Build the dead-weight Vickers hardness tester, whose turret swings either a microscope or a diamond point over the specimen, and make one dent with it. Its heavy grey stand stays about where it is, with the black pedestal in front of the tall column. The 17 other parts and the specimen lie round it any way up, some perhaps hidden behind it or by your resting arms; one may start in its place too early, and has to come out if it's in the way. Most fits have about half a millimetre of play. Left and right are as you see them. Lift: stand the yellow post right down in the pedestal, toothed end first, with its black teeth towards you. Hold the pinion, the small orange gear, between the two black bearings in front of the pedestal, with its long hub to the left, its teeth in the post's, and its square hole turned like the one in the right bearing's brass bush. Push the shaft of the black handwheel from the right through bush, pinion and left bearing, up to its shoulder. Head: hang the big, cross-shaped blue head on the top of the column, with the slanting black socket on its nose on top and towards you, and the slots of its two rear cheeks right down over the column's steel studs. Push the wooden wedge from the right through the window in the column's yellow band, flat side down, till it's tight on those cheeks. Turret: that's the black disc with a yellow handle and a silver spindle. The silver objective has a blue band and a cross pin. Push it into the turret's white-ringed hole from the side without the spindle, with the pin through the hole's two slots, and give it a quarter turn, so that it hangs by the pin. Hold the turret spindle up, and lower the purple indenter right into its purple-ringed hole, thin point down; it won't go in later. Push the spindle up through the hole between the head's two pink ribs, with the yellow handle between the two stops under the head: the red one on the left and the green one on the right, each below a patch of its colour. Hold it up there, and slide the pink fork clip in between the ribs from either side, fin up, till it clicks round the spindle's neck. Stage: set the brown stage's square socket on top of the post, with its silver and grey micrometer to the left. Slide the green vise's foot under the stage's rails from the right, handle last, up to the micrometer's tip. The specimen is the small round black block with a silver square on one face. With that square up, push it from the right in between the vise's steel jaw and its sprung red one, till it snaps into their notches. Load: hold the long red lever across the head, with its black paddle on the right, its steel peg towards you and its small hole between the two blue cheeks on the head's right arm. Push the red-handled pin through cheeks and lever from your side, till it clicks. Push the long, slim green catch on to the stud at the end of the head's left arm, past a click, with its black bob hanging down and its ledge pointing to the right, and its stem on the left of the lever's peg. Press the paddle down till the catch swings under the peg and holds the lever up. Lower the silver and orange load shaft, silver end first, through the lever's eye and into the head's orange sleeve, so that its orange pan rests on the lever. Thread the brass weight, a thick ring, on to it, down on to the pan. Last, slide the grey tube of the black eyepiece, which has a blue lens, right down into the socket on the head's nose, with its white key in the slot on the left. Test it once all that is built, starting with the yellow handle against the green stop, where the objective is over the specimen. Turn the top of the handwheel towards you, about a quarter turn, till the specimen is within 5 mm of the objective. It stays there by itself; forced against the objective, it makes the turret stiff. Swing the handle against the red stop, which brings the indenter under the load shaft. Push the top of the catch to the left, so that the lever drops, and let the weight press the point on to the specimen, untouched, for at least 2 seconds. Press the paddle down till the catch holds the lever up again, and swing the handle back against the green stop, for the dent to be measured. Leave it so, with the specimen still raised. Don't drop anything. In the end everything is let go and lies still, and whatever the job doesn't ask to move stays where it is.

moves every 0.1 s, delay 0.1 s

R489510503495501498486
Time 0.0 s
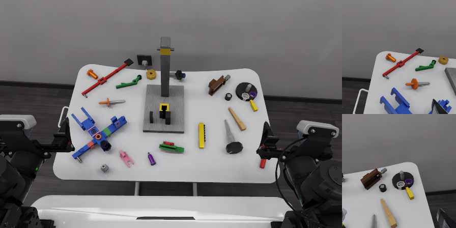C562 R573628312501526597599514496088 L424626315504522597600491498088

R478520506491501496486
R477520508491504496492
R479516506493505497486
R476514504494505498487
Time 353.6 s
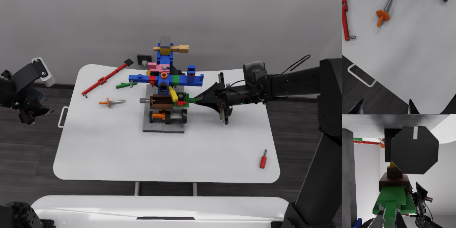C562 R519647341405530503498501400010 L419631327536589528559501420043

R498501499
hold
hold
R498501500
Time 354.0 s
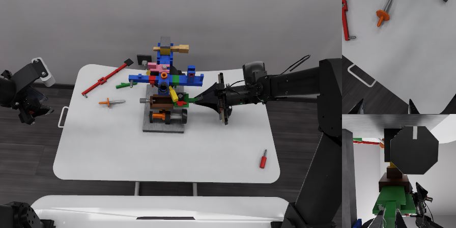C562 R519647341405530502498500400010 L419631327536589528559501420043

R497501500
R491501500
R486500500
R483500500
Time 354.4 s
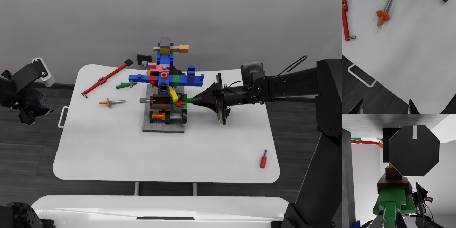C562 R516647340405530502498500400010 L419631327536589528559501420043

R483500501500500501490
R484500501
R486500501
R489499501
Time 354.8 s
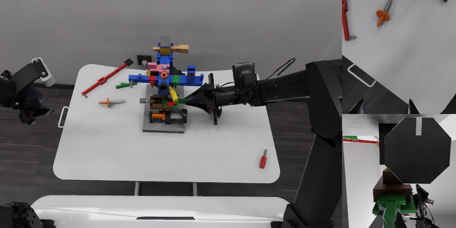C562 R510647341404529502498500400010 L419631327536589528559501420043

R494499500
R494499500
R493499500
R491499500
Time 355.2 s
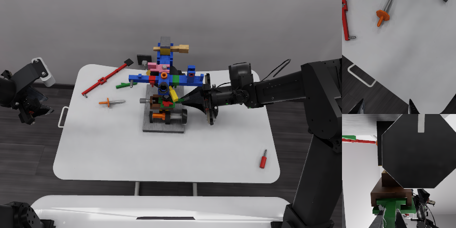C562 R508647341404529502498500400010 L419631327536589528559501420043

R491499500
R493499500
R496499500
R498499500
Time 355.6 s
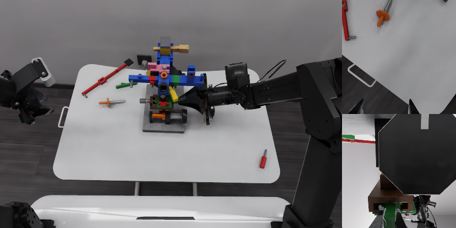C562 R506648341404530502498499400010 L419631327536589528559501420043

R498499500
R498499500
R498499500
R498499500
R498499500
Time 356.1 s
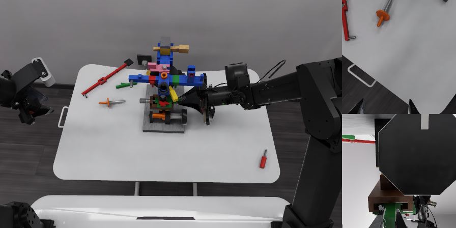C562 R506648341404529502498499400010 L419631327536589528559501420043

R498499500
R498499500
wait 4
R499499500501499500522 L503508512498498502500
R498499500501499500522 L507515525496496504500
R499500500500499500517 L507519532496494505500
R508502501 L506518533497494505500
R512501501 L506519533497495505500
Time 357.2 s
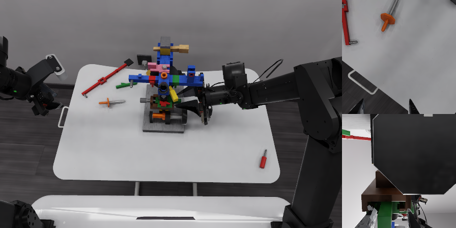C562 R504647340404528500500500400030 L423638337532592524562499422043

R512499500 L507518533498495504500
R513496500 L507518533498496504495
R515494500 L508518534499496504495
R517494499 L508518533499497504500
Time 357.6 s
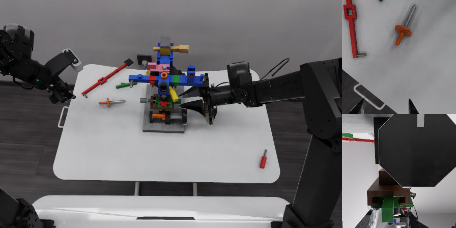C562 R509646340404529501499500400030 L426645349528593522565498424039

R523495497504499497500 L508518533499497503500
R528495495507498493500 L508518533499497503500
R531496494508497491500 L508518532499497503500
R528499492509496489500 L507517533499497504500
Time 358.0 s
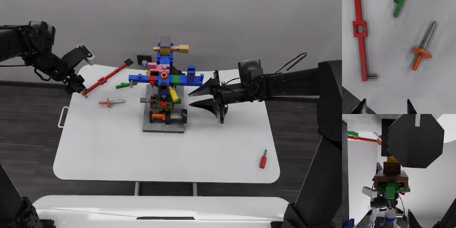C562 R518644340406533501501507400030 L430653361525595520567498426039

R525502491509495489500 L506516533499496504500
R521501491509495489500 L506515529499497504500
R515501493506496492500 L504510518499498503500
R513500494505496493500 L502510514499498503500
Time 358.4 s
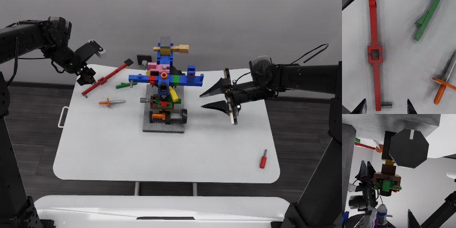C562 R525643338410543500508517402030 L433659371522595520569499428039

R513500494504496493500 L501510513499498503500
R513499494504497493500 L502511512500498502500
R512499494503497495500 L501508509
R510499495502498495500 L500505509500499502500
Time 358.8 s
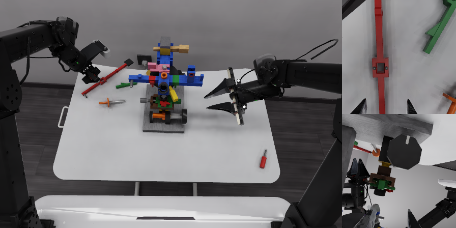C562 R528643337412547499513522403030 L434663375521596519570499429039

R509500496501498496500 L500504509
R508500496501498496500 L501505506
R508500496501498496500 L500505505
R508500496501499496500 L500504506500499502500
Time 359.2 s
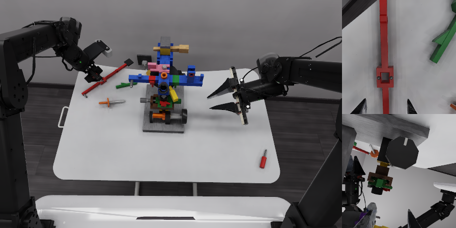C562 R530643336413550498516524404030 L435665378521596519570499429039

R507500496501499496500 L500503505
R506500497 L500502503
R504501497
R503500498 L498499501
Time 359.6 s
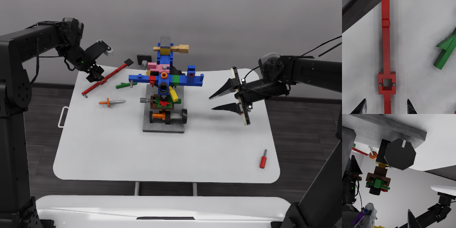C562 R531642336414551498517526405030 L435666379520596520571500429039

R503500498 L498499500
R503501498 L498499500
R503501498 L499499500
hold
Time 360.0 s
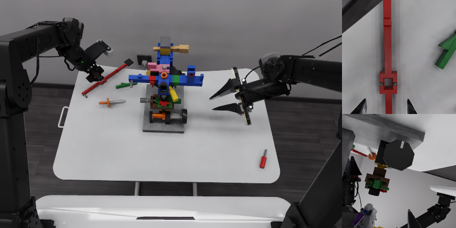C562 R532642335415553498518525405030 L434666379519596520571500429039

hold
hold
hold
R514495495505496495500 L502508503
R527491491509492491500 L504519505
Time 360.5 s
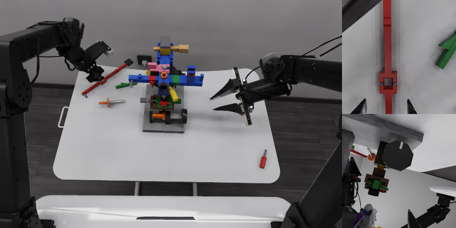C562 R533642335416554498519526405030 L435667379519596520571501429039

R523492492507493492500 L504517505
R523493491507492492500 L503514503
R527491489509490491500 L502510505
R527491491508491492500 L501510504
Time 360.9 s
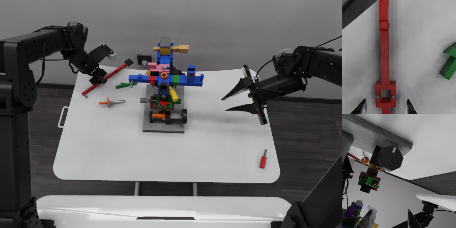C562 R543638332423563497531534411030 L436672380519596520571501429039

R528492490508491491500 L501508502
R531491489508490490500 L501504503
R529490490508492491500 L501504502
R531492490508492490500 L500503501500499501495
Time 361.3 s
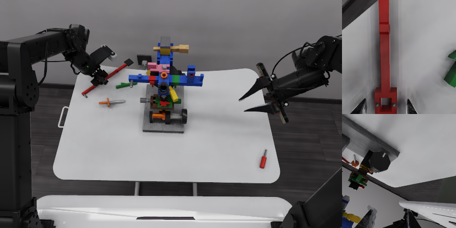C562 R555634330431572497544539419030 L436674381519596519571500429039

R533493490509491489500 L500502501501499501495
R529495492508491491500 L500502501
R531496492508491490500 L500502501500500500465
R532497491507490489500 L500500502500500500465
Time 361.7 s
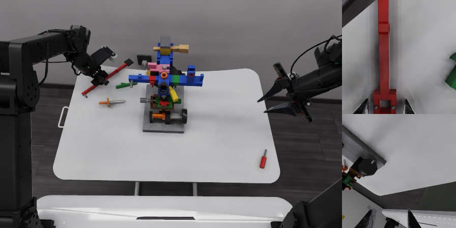C562 R566632327440580499556541428030 L436674381518596520571501430021

R528497492506492490500 L500501500500500500479
R514499495503495494500 L500502498500500500480
R504500498501498498500 L500501499500500500480
L500492499500500500480
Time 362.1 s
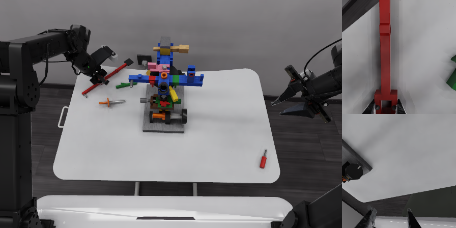C562 R573631325447585500564540434030 L436674381518596520571502430021

L500484499
L499480499
L500482502
L500485502
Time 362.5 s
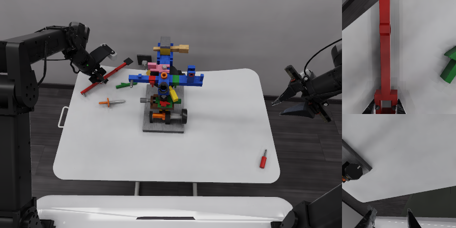C562 R573631325448585500564540434030 L436671381518597519571501430021

L499487501
L499485501
L499484502
L499485502
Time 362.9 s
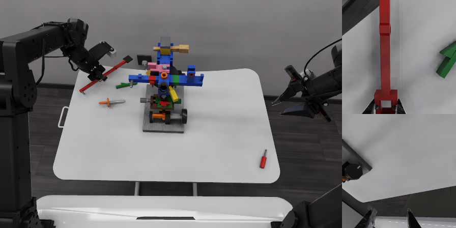C562 R573631325448585500564540434030 L436667380518597519571501430021

L499486502
L500487502
L499489502
L499492502
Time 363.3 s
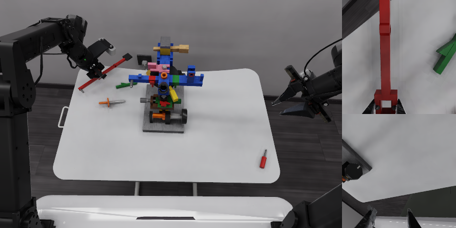C562 R573631325448585500564540434030 L436665380518597519571501430021

L499493502
L499494502
L499494502
L499495502
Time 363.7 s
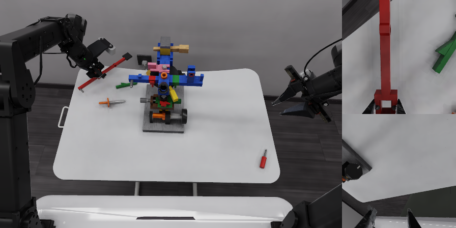C562 R573631325448585500564540434030 L436664380518596519571501430021

L500497501
hold
hold
hold
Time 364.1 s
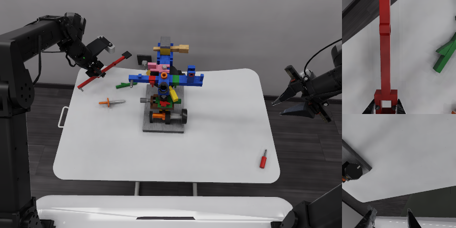C562 R573631325448585500564540434030 L436663381518596520571501430021

hold
L502486496501505499490
L503472491502510497490
L505463488502514496490
L507464486502515495490
L509467484503515496490
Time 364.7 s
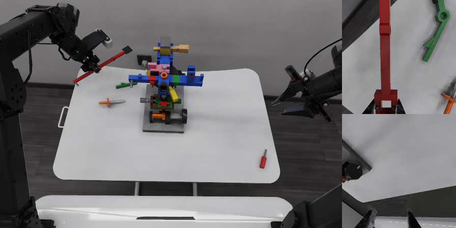C562 R573631325448585500564540434030 L437651378523595521562502421021

L510466484504514495490
L511466483504514495490
L513468482504514495490
L514470481504514495490
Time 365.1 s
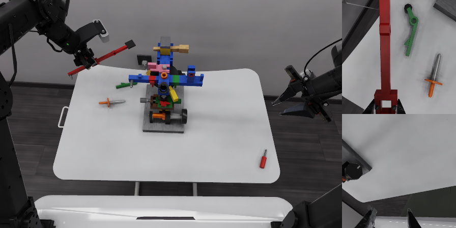C562 R573631325448585500564540434030 L440637373531592522549505413021

L517471480505514494490
L520472479506514494490
L520475481506513495490
L522476480507513495490
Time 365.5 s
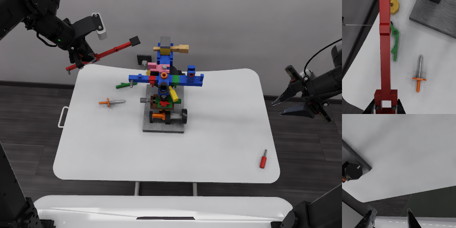C562 R573631325448585500564540434030 L445626366540589524535510407021

L523477478507514494490
L522479481507513494490
L523481481508513495490
L525483478508514495490
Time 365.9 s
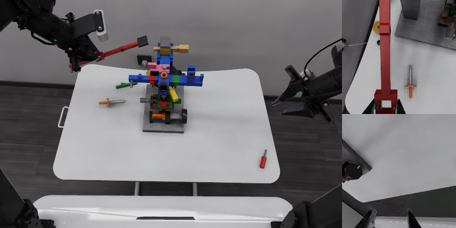C562 R573631325448585500564540434030 L452617358547584526521517404021

L523485480508512495490
R486494497503495501500 L523488481508512495490
R473487493505490503500 L523490481508512496490
R466482493507487504500 L524490480508513496490
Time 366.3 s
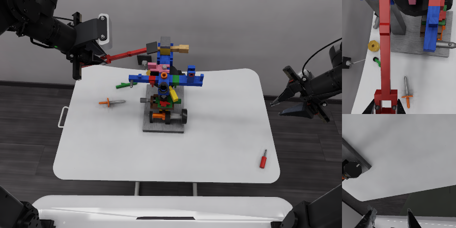C562 R571630324447585499567540437030 L458613351553580526510525404021

R465482492507487505500 L524491479508513496490
R464483490507487505500 L524493477508513495490
R465483490507488506500 L523494477508513495490
R465484490507488506500 L523496477508513496490
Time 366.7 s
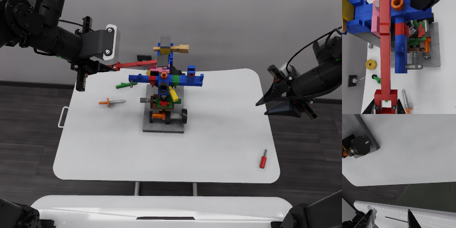C562 R558624321444583496574548453030 L466609342560576526497534406021

R464485489507488505500 L523498477509513496490
R464486490507488505500 L522499477508513496490
R464486491507488505500 L521499476509513496490
R463487491507487506500 L521501474509513496490
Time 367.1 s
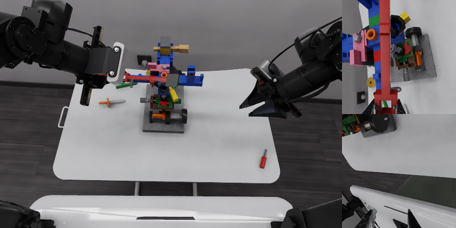C562 R544619316441580492578555472030 L474609332566571524483545412021

R464487491507488506500 L520501475508513496490
R464487492508488506496 L519502475508513496490
R463486492508488506500 L518504474508513496490
R464486493507489506500 L518505474508513496490
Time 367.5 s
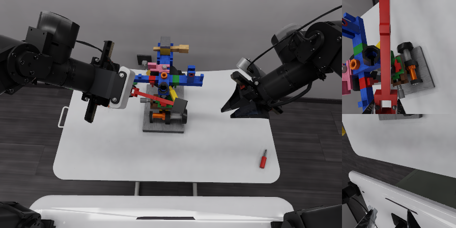C562 R530615312438578488579561491027 L480610321571567520472554421021

R464485493507489506500 L517505473509513496490
R463484493508488506500 L516506471509513495490
R465484493508488506500 L515506473508512495490
R465483492507488507500 L511503485505508497490
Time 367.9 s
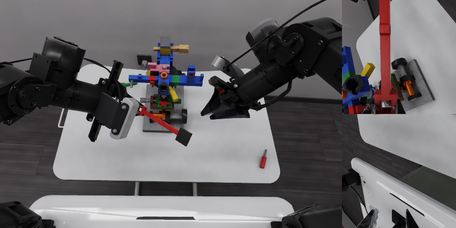C562 R519612309437576485576564506027 L484612312576563517464562431021

R467484492506489507500 L506500495502504498490
R469485493506490506500 L504500500
R479489496504493505500 L503500500
R482493497503495504500 L503500500
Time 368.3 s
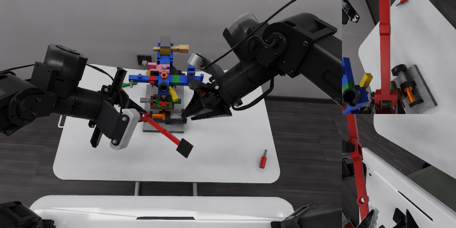C562 R507607305435574481570568523027 L485612310577562516462565435021

R483496497503495504500 L503501499
R483496497503495504500 L503501500
R485496498503497504500 L502501500
R487495498502497504500
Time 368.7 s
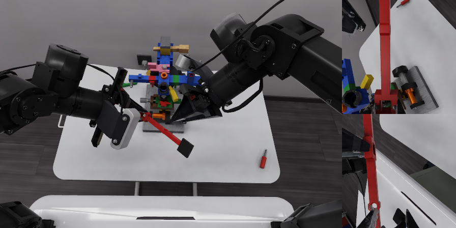C562 R503607303435573479567568528027 L486612310578561515462566435021

R489496499502498503500
R490496499502498503500
R489496499502498503500
R489496499502498503500
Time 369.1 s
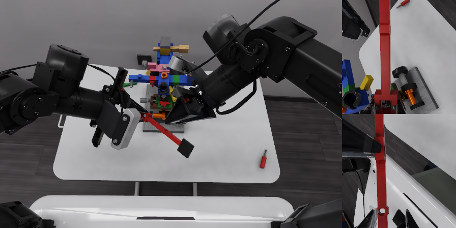C562 R500607302435572478565569532027 L486612310578561515462565435021

R492496501501499503500
R495496502
R497496502
R497496502
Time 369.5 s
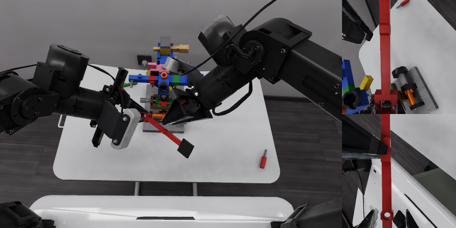C562 R499607302434572477565569533027 L486612309578561515462565435021

R497496502
R497496501
R497497501
R498498501
hold
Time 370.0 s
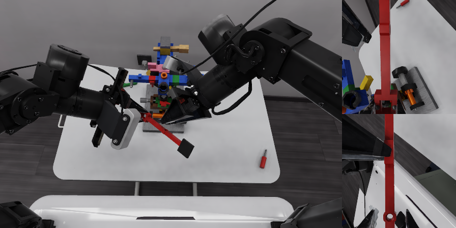C562 R498606302433571478563570533027 L486612309578561515462565435021

hold
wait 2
R495504499
R492508497
R491511497
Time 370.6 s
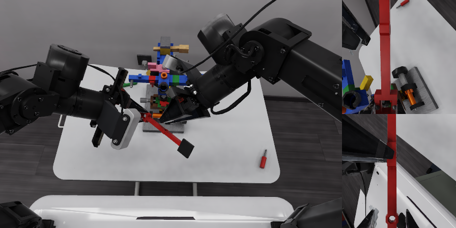C562 R496607302432570478563571533027 L486612309578561515462565435021

R492510498
R495507500
R496507499
R497509500
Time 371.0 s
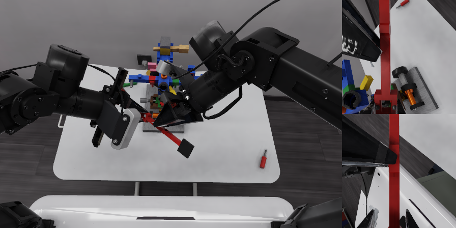C562 R494608301432570477562571532027 L486612309578561515462565435021

R496510499
R496508500
R497506500
R499506501
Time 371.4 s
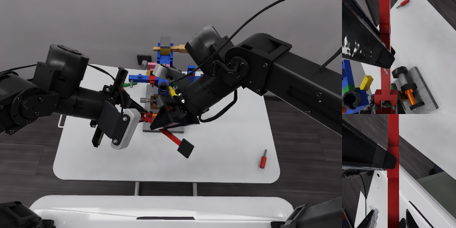C562 R492610300432570477562571532027 L486612309578561515462565435021

R500506501
R501505501
R501504500
R501504500
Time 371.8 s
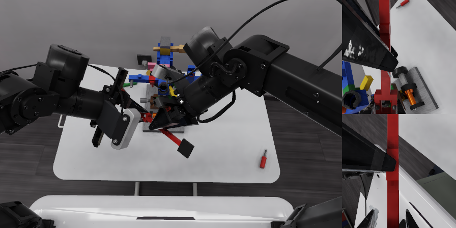C562 R492611300432570477562571532027 L486612309578561515462565435021

R501503501
R501503501500500499472
R501502501500500499472
R501501500500500499486
R500500500500500500491
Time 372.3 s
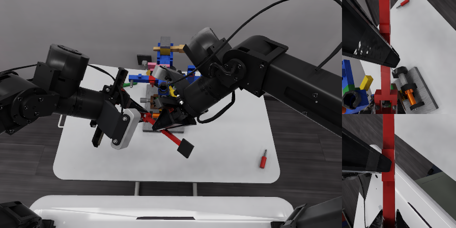C562 R492612300433571478563570532010 L486612310578561515462565435021

R500500500500500500491
R500500500500500500491
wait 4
L500500500500500500522
L500500500500500500522
L500500500500500500518
hold
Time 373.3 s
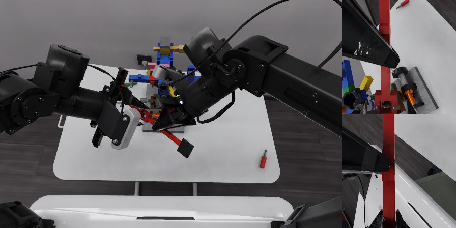C562 R492612300433571478563570532010 L486612309578561515461565435040

hold
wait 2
L495496499
L491493498
L485488497
